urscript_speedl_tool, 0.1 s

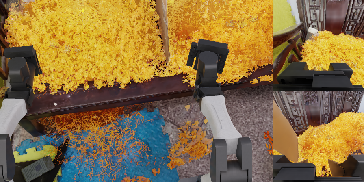R 249 1083 580, 21 36 91, 98 -1 -22, 74. L -387 1133 591, -10 35 93, 100 1 10, 19. Camera 1562, 0 93 38, 100 0 0

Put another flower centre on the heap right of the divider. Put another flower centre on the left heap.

speedl(in_tool([0.000, 0.000, 0.000, 0.00, 0.00, 0.00]), a=5) # right
rq_move(0) # right
speedl(in_tool([0.096, 0.008, 0.212, 0.00, 0.00, 0.00]), a=5) # left
rq_move(255) # left
